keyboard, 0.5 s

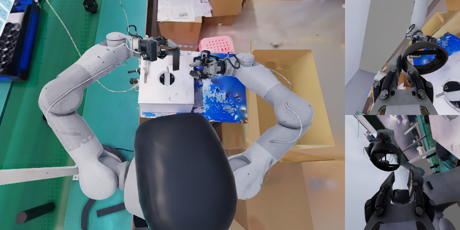R 85 643 402, -99 -5 -10, 2 82 -57, 33. L 15 566 456, 100 0 -2, -1 79 -61, 4. Camera 960, 0 96 28, 100 0 0

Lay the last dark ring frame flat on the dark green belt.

R> d28 f8 s2 i2 l5 z8 L> a60 f11 s4 i1 q1 j8 x4
